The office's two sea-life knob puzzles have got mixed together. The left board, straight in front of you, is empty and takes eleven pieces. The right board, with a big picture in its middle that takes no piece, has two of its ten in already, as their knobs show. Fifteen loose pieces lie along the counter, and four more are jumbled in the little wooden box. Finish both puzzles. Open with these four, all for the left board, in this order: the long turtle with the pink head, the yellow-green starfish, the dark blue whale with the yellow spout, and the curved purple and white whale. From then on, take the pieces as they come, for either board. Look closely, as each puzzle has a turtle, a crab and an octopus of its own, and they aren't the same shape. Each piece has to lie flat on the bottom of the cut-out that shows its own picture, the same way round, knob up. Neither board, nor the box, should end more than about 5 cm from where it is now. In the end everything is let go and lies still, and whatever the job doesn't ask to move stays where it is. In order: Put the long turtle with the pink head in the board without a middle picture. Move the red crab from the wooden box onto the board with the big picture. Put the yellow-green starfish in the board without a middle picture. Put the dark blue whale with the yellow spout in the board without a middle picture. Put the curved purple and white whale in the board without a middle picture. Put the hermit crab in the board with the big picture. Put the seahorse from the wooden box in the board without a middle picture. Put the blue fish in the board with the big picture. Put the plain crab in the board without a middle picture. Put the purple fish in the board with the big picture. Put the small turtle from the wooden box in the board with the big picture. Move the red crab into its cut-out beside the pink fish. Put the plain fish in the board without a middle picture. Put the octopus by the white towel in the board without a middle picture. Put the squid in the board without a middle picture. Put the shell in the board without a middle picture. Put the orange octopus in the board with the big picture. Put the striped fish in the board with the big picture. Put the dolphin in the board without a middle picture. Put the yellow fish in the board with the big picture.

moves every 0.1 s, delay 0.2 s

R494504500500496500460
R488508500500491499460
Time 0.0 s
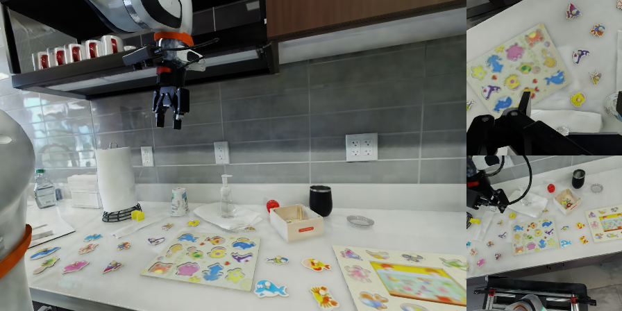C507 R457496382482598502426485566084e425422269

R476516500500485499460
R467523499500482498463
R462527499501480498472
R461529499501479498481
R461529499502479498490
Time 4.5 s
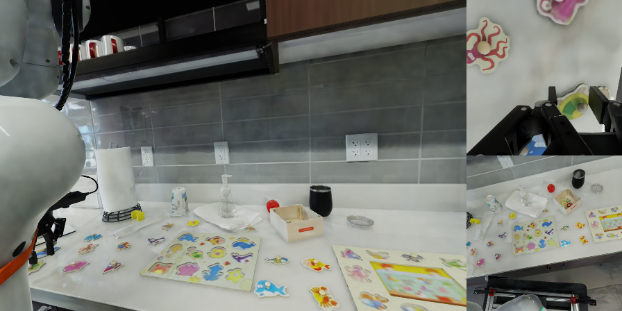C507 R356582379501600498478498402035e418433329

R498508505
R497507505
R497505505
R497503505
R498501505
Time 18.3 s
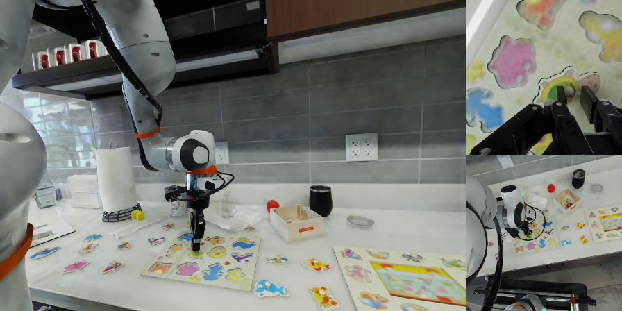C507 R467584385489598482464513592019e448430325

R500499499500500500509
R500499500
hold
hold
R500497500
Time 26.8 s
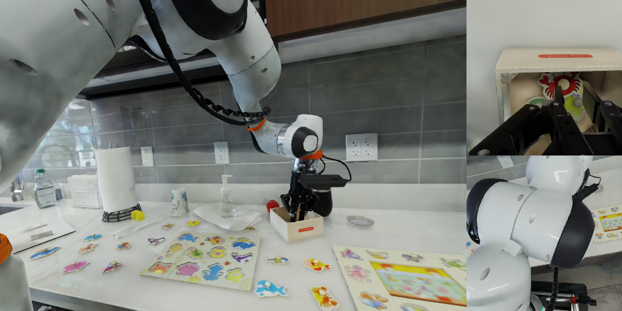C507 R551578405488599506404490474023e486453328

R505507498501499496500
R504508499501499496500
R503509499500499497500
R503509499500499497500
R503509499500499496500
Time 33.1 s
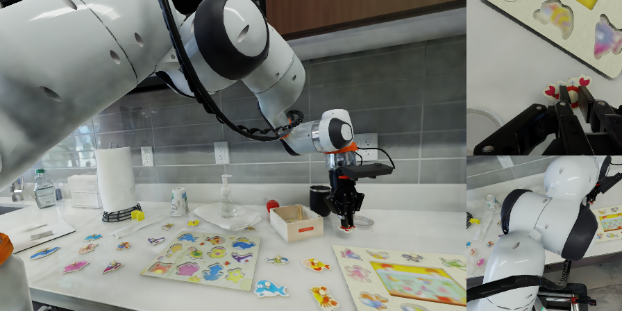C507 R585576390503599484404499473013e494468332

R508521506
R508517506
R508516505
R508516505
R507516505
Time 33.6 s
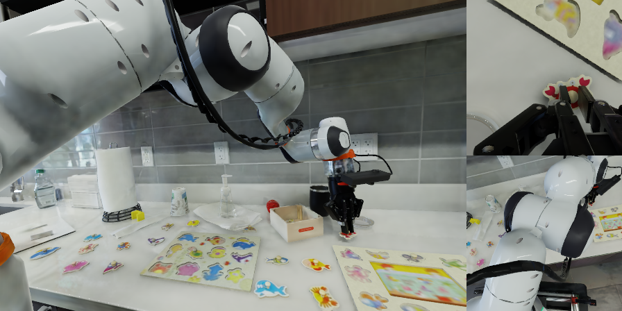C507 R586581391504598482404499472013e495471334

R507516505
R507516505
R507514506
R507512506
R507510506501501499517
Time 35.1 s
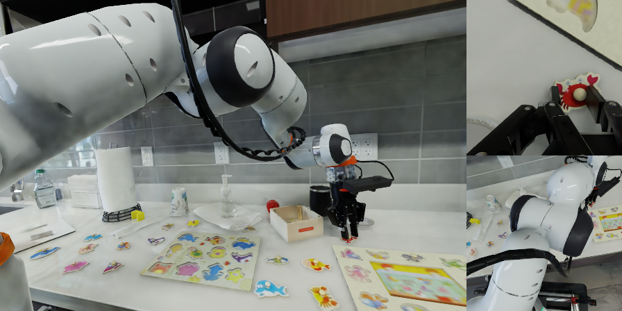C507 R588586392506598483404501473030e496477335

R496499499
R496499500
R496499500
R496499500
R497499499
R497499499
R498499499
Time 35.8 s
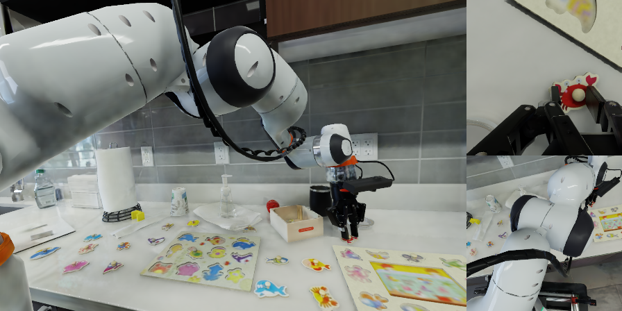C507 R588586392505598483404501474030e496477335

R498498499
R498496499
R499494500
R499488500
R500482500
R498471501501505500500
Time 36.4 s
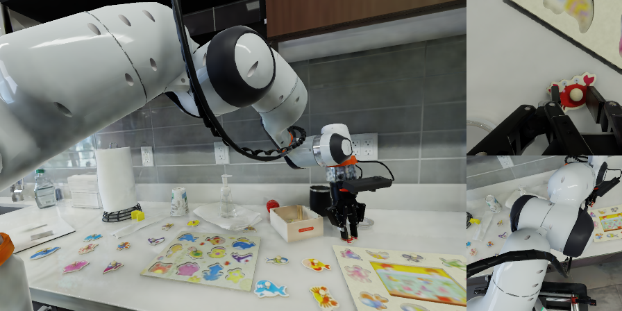C507 R588586392505598483404500474030e496477334

R496463502502511500500
R490459507503518500500
R485459511503523500500
R478465516503525500500
R473471519503527499500
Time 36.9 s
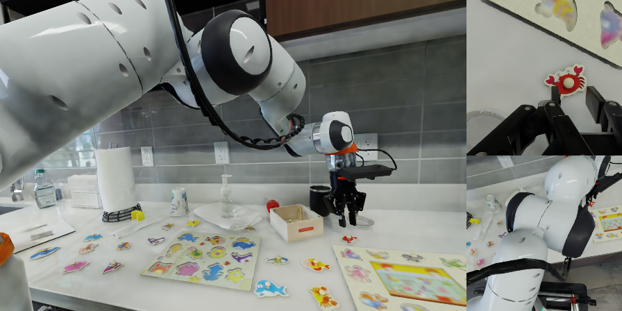C507 R587575393502599485401500485030e495472334

R469478521503527499500
R466482521503527499500
R466484519502528499500
R466485518502528498500
R467486518502528497500
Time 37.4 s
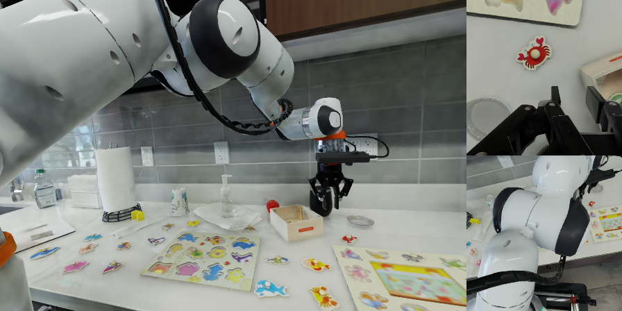C507 R577565403497599490402499518030e491466335

R468487518502528497500
R470487519503528496500
R473488518503526495500
R481491512503520495500
R485493509502517495500
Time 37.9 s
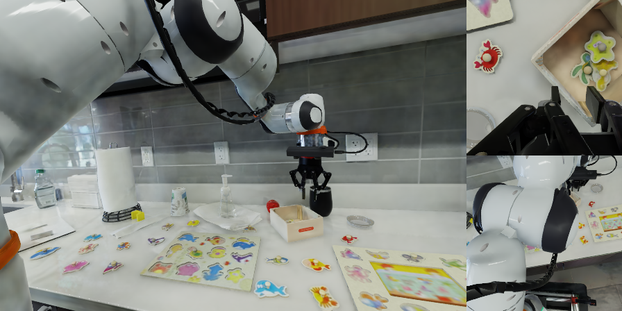C507 R563560413494600494414498551030e484459336

R488494507502516495500
R490495506502514495500
R492495506502512496500
R494495505502510496500
R498496503502508496500
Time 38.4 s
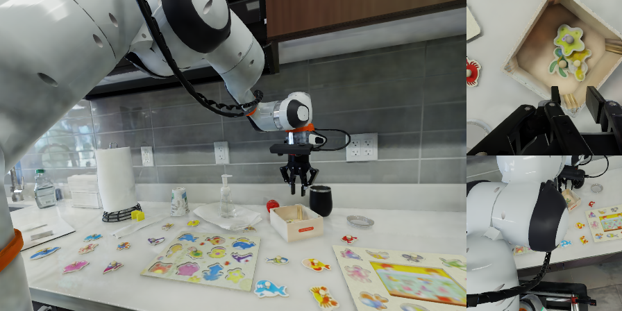C507 R556558418495600497426499567030e480455337

R499497502502508496500
R498497503502509496500
R497497504502510496500
R496497504502510495500
R498497503502507496500
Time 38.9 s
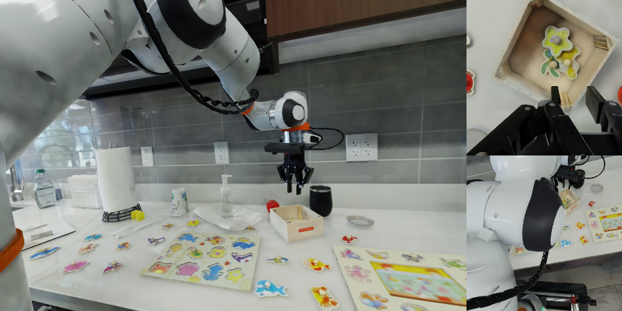C507 R553557419496600498433499574030e478453337

R500498501501505496500
R503498499501503497500
R505499499501502496500
R505499499501502497500
R504499499501501497500
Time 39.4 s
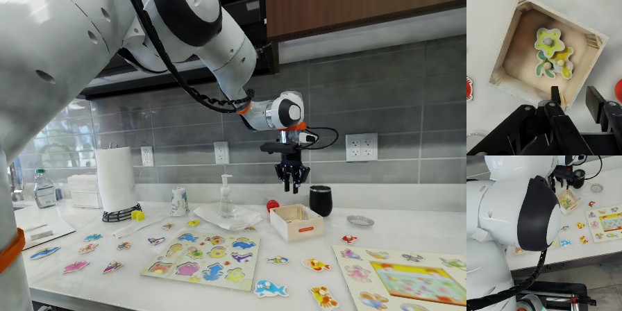C507 R552556421497600498438499579029e476452338

R502499499501501497500
hold
hold
hold
hold
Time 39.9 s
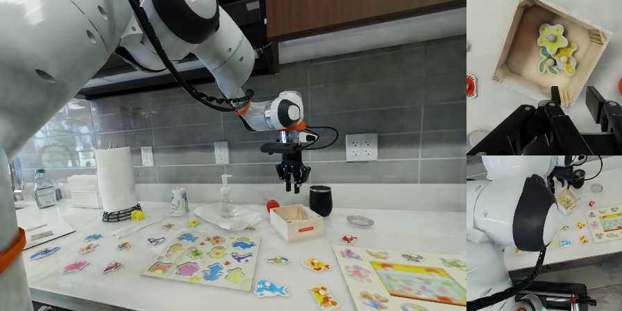C507 R553556420500600499439500579029e475452338

hold
hold
hold
R498505497501505501494
R495510492502511501494
R491516486502517502495
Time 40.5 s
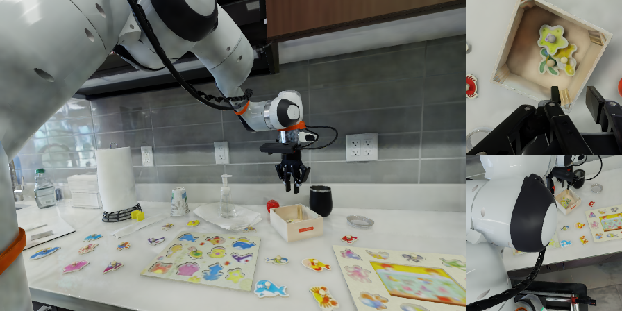C507 R552556420500600499440500580029e475451337

R488519481503521502500
R486519479503524502500
R484518479503525501500
R483517479503523501500
R482517479503521501500
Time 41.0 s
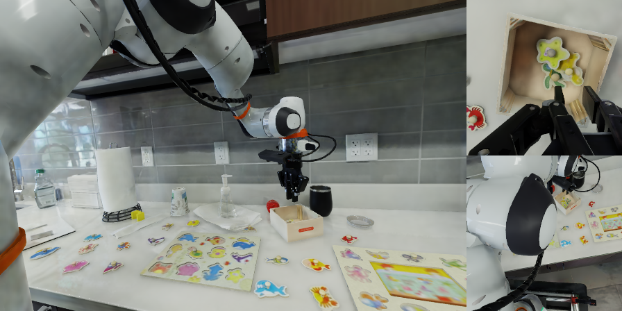C507 R550563415498600503460496592023e474449336

R486517485502514501500
R490518490501508501500
R494519496500503500500
R497520500
R499521503
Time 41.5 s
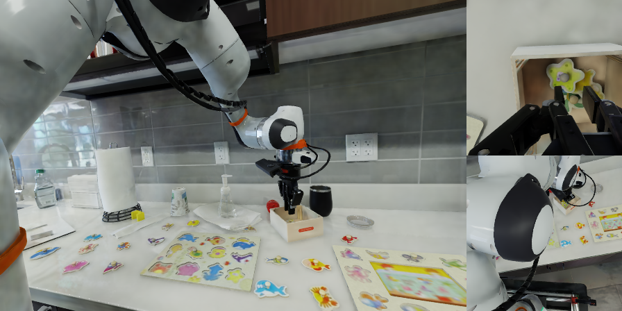C507 R546570409498600506481493598023e472446334

R501521506
R502520507
R502516507
R502514508
R502512508
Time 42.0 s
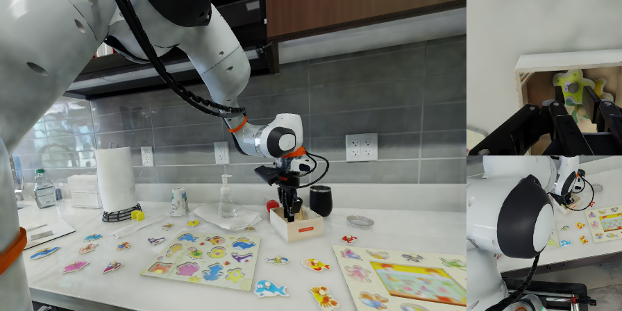C507 R545576407499600506482494598023e472447335

R502513508
R502514509
R502514509
R502513509
R502510510
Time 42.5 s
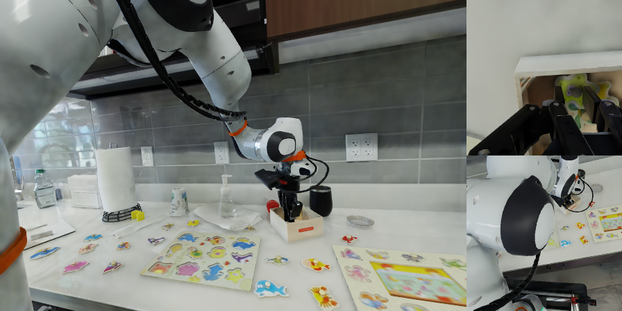C507 R545579407499600506482494598023e473448336

R502508510
R502506510
R502506510
R502506510
R503505509
R504504507
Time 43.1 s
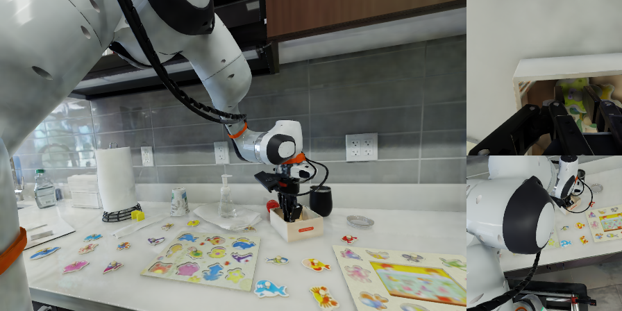C507 R544581407499600506482494598023e473449337

R503503504
R502501501
hold
R500498499
R499498498
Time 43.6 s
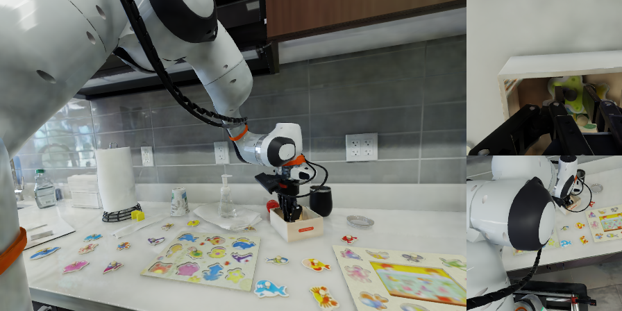C507 R545582410499600506481494598023e474451338

R498499498
R498499498
R498499498
R498499498
R498499498
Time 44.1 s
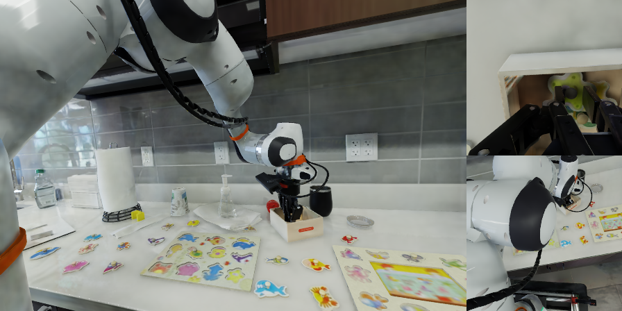C507 R546582410499600507481493598023e475452338

R498499498
R497499498500500501495
R495500498500500501495
R496500498500500501493
R497500498
R497500498
R498499498
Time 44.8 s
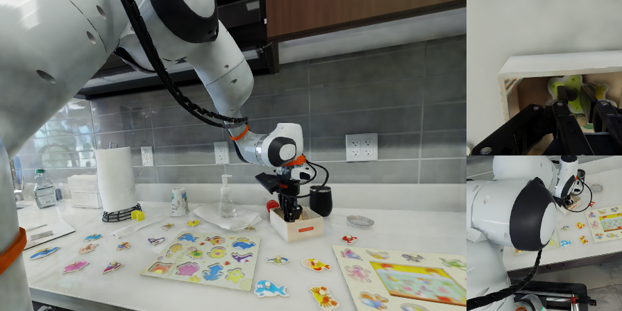C507 R545582410498600507481493598016e475452338

R498499498
R498499498
R498499498
R498499499
R499498499
R499498500
R500498500500500499486
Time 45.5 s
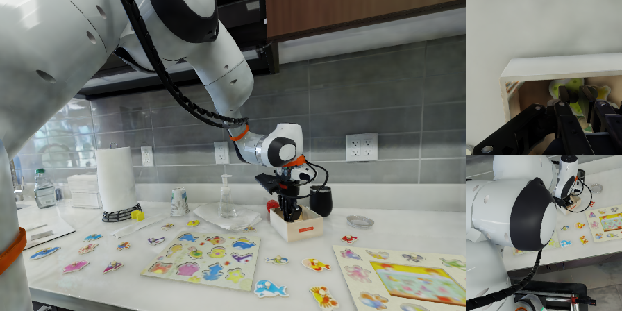C507 R545583409498600506481493598014e475452338

R500499500500500499486
R500500500500500499488
R500500500500500499489
R501501500500500499489
hold
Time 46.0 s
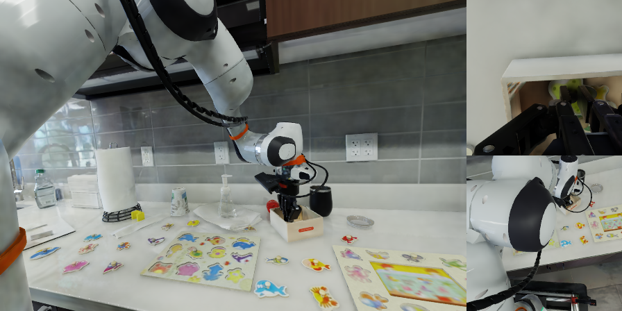C507 R544582409498600507481493598011e474451338

hold
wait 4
R503497501
R504494501
R507486502
R510479503
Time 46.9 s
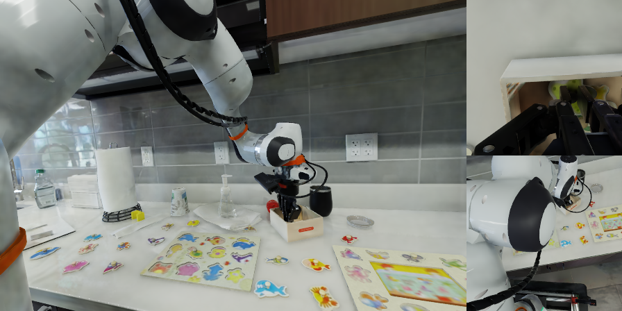C507 R544582409498600507481493598011e474451338

R513474503
R514472503
R513471502
R513472502497500502490
R513472501497500502490
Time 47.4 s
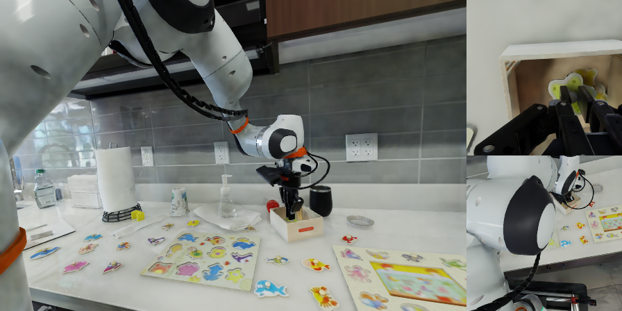C507 R548575411500600509481491598011e473449336

R514473501497500502490
R508473497497494502490
R502474494497489502490
R493478487497481502490
R487481483498477502490
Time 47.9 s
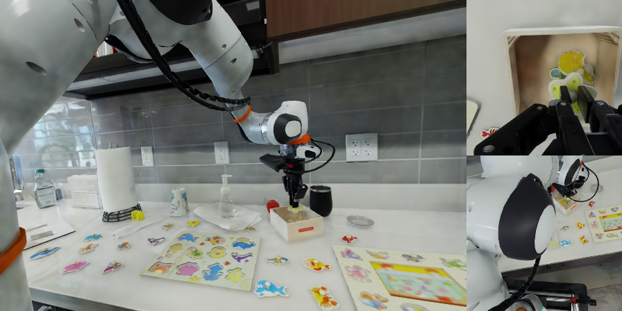C507 R551566412500600508480492598011e473447335

R481487478498474502490
R477490475497472502490
R475493473497472502490
R474494472498471502490
R474494472498471501490
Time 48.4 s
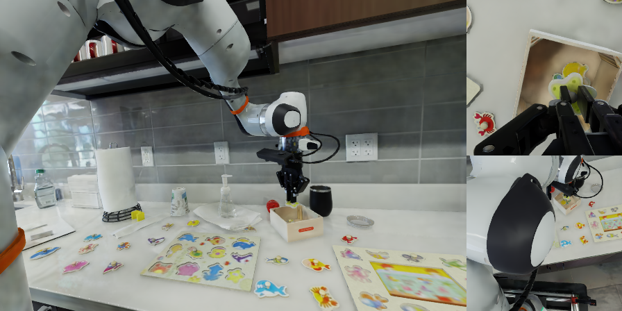C507 R548560409498600507454493589011e471442330

R476494472498472501490
R478495474498473500490
R481495477499476500490
R485496481499480500490
R491496487500487500490
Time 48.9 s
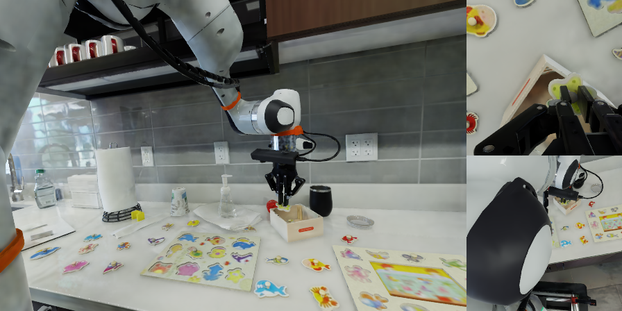C507 R538559400494600503424494565011e467436324

R494497489500489499490
R496497491500490499490
R497497491500490499490
R497497491500490499490
R497497491500490499490
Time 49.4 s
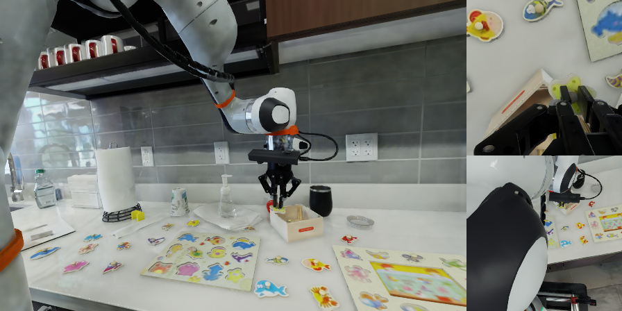C507 R533559395493600501414494551011e465433321

R498497492500490499490
R500497495501493499490
R502497497501496499490
R504497498
R504497499
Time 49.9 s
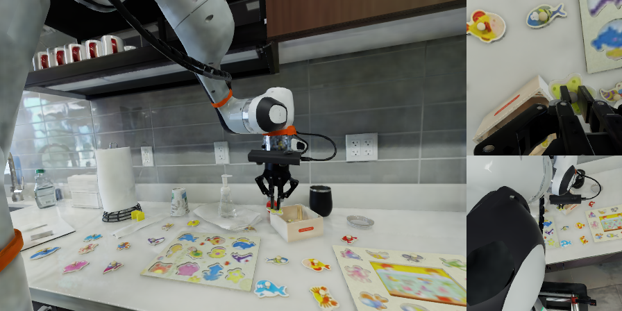C507 R531559393493600501409493541011e464432319

R505497499
R505497500
R504497499
R503498500
hold
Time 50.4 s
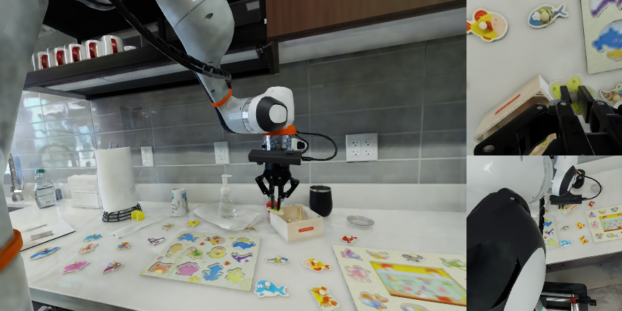C507 R531559392493600501409494540011e464432319

hold
hold
R494500494499492500490
R488500488499484500490
R482500482499478500490
R478499479500475500490
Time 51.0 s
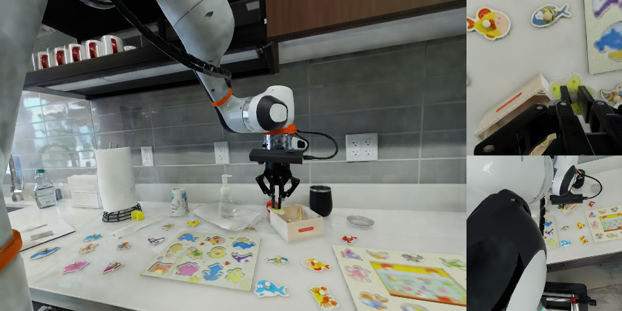C507 R531558392494600501407494536011e464431318

R477498477500473500490
R476498476500473500490
R476498476500473499490
R477498476500473499490
R477498476501473499490
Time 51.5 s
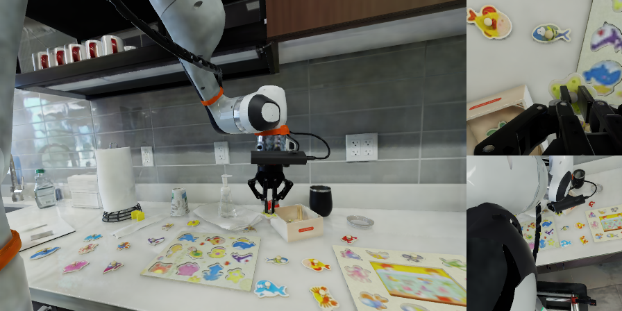C507 R524559385494600498400494504011e460428314

R477497477501472499490
R477497477501472499490
R478497477500473499490
R478498477500473499490
R478498477501473499490
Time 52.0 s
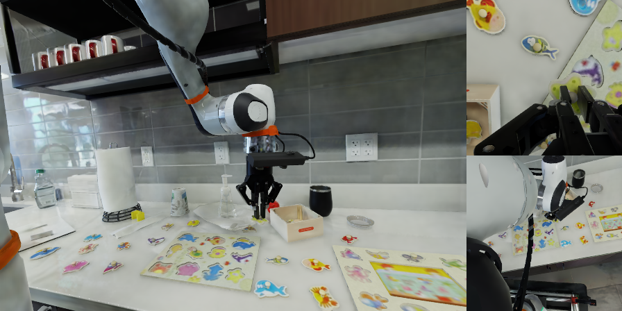C507 R517559378495600496404494471011e455425309

R478499478501473499490
R479500478501473499490
R479502478501473499490
R479503479501473499490
R480507481501473499490
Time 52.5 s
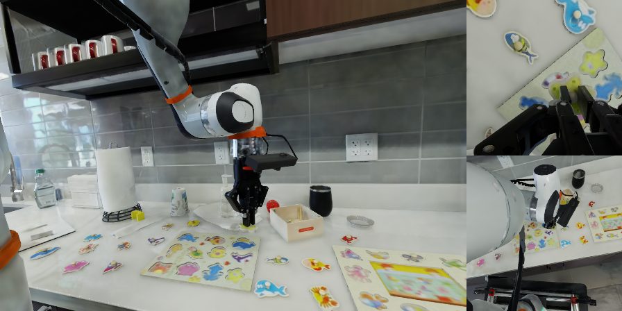C507 R509560370497600494420494440011e449422303

R481510483501472499490
R483514486501472499490
R485517488501472500490
R488520491501473500490
R491523493501473500490
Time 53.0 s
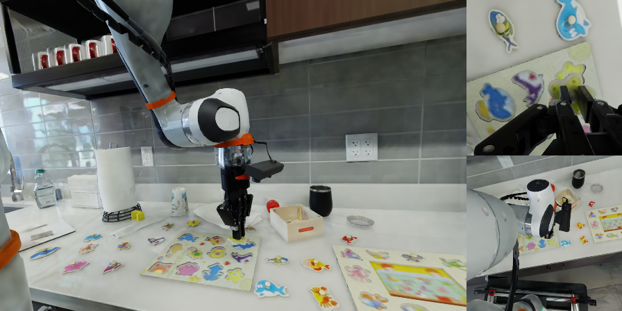C507 R501564362500600494450495413011e444421299

R495525496501473500490
R497526499501475500490
R500523501501481500490
R502521502500486500490
R503518503500489501490
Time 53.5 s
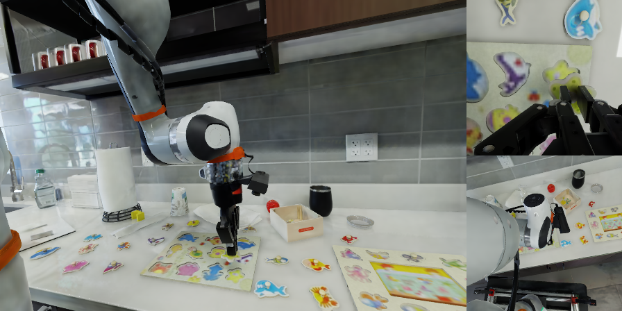C507 R497571359503600495480496402011e445421300

R504517503500491501490
R504515503500493501490
R504514503500494500490
R505514503500496500490
R505514503
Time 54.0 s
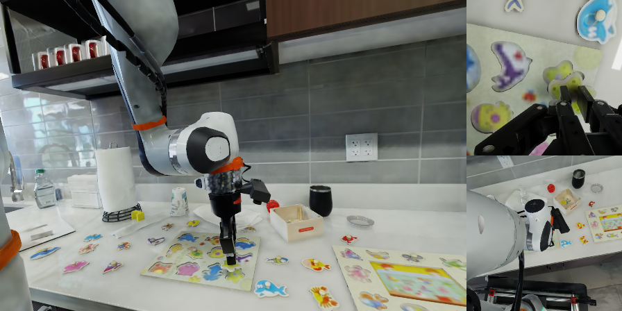C507 R497577358504600496497496400011e449423304

R505513503
R505510503
R505507503
R506505503
R506504503
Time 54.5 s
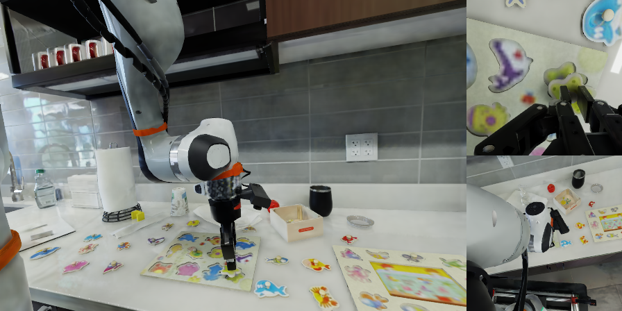C507 R496580358504600496500496400011e452424306

R505503504
R504503504
R503502503
R501501502
hold
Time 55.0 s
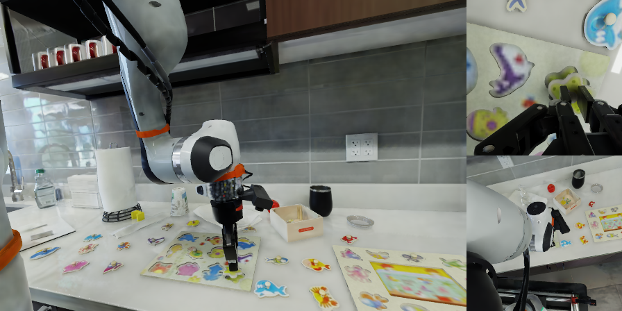C507 R497581359504600496500496400011e453424307

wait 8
R501501499
R502504498500502500490
R502505498
R502506499
R501506500
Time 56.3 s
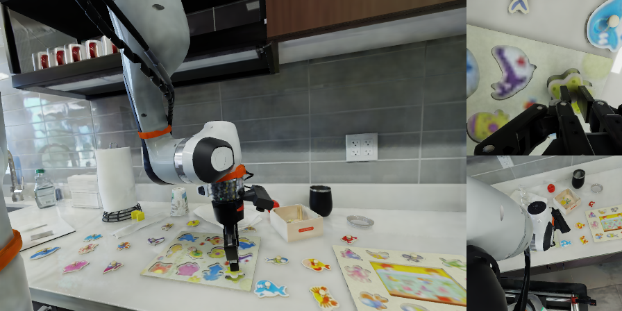C507 R498581359504600496500496400011e454425308

R502506502
R502505503
R503505504
R503504505
R503504505
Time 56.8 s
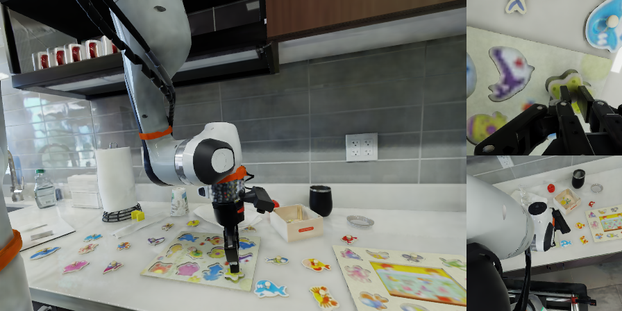C507 R498582359503600496499496400011e454425309

R503504505500502500514
R502504504500502500506
R501504503500501500506
R501503503
R501503503
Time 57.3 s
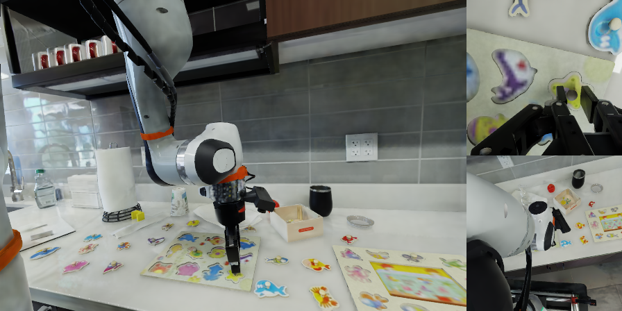C507 R499582360503600496499496400018e455425309

R501503503
R500502502
R500502501
hold
hold
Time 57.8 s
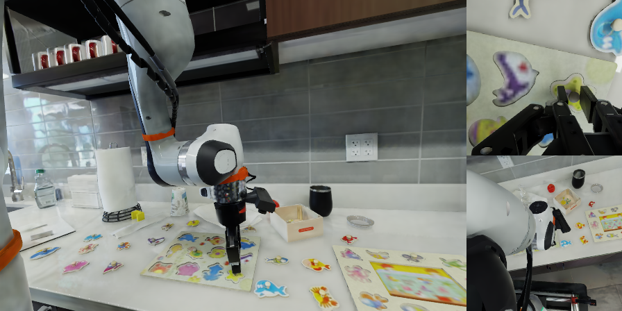C507 R499583360503600496498496400017e455426310

hold
R500500501500500500512
R500500500500500500512
R499500500500500500510
hold
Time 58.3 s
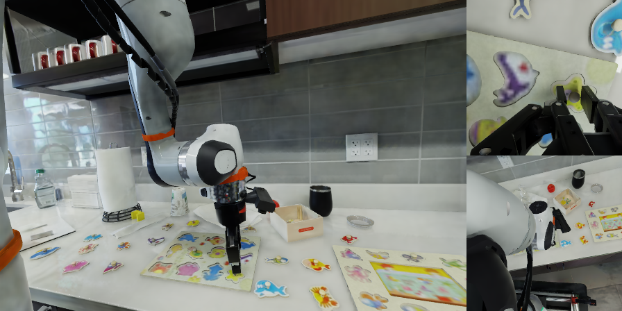C507 R499583360503600496498496400019e455426310

R500498500
R500497500
R500497500
R500498499
R500498499
R500498499
R500498499
R500498499
R500498499
R500498499
R500498499
R499498499
R499499498
R499500498
